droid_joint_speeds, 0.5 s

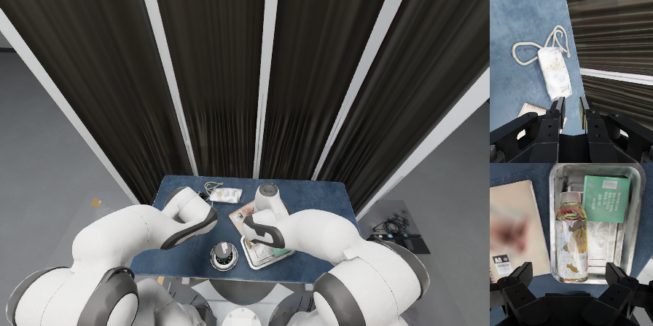R joints 30 -5 -4 -150 1 146 45, 383 -58 150, -1 2 -100, -90 -43 0, 85. L joints -37 -19 31 -151 -142 178 22, 464 215 243, 72 -24 -66, 62 -21 75, 18. Camera -42 9 1133, 64 2 -77, 5 -100 1

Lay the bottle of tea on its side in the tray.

[0.01, 0.00, -0.01, 0.00, 0.00, 0.00, 0.00, 0.00, 0.00, 0.00, 0.00, 0.00, 0.00, 0.00, 0.00, 0.79]
